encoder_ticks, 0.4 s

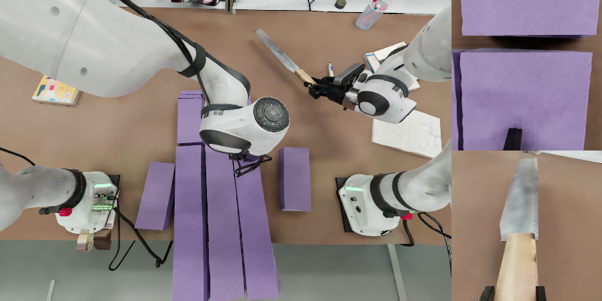R joints 77 30 -57 -157 154 115 -151, 472 -358 66, 71 53 -47, 60 -80 1, 35. L joints -47 34 -35 -114 28 137 -104, 119 -62 74, 1 0 -100, 12 -99 0, 0. Camera -29 15 695, 28 -1 -96, 1 -100 1
2920,2393,1399,259,3803,3357,335,35,1518,2432,1652,755,2365,3606,862,0

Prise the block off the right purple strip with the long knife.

2921,2388,1396,261,3800,3363,342,0,1516,2439,1655,756,2368,3611,861,0
